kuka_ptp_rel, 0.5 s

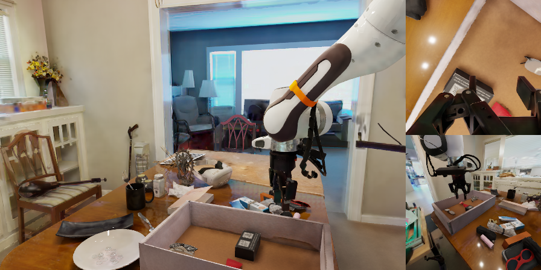R joints -33 -10 -1 -147 0 138 -72, 358 -246 175, -3 -1 -100, -61 79 1, 53. Camera 197 548 539, 47 -86 -19, -88 -48 -1

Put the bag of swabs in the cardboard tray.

PTP_REL {A1 -1.48, A2 8.67, A3 -2.72, A4 11.05, A5 1.27, A6 -3.99, A7 15.19}
GRIP(52.3)
